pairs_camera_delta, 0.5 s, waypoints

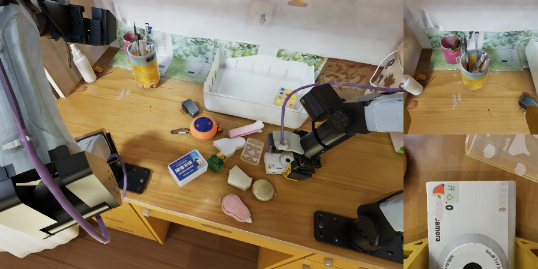R 225 77 618, -40 52 76, 3 -82 57, 57. L -236 -229 475, 18 -35 92, 98 18 -12, 93. Camera 560, 1 -58 -82

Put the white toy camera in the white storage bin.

R: position x=-4 y=-1 z=-1 rotation rx=-0.4 ry=-0.9 rz=+0.5 grip=-41 | L: position x=+0 y=+0 z=+0 rotation rx=+0.0 ry=+0.0 rz=+0.0
